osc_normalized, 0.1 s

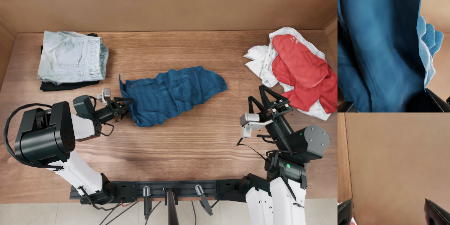R 287 -247 270, 94 35 -4, 7 -7 99, 65. L 347 181 58, 50 -83 -25, 10 -23 97, 54. Camera 62 27 790, 31 -1 -95, -2 -100 0

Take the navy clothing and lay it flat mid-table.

[-0.001, -0.001, -0.002, 0.000, 0.000, 0.000, -0.40, 0.006, 0.000, 0.000, 0.000, 0.000, 0.000, 0.69]
